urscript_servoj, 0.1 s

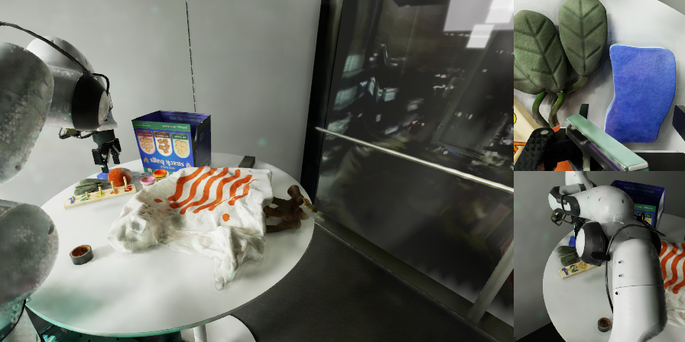R joints 32 59 18 -58 -18 112 115, 576 516 46, -2 -2 -100, 92 40 -3, 80. Camera -23 -373 497, 82 36 -44, 41 -91 2
servoj([0.5523, 1.0267, 0.3185, -1.0038, -0.3134, 1.9578, 2.0048])
rq_move(21)

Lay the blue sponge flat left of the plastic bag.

servoj([0.5713, 1.0980, 0.3097, -0.9127, -0.3189, 1.9690, 1.9964])
rq_move(22)
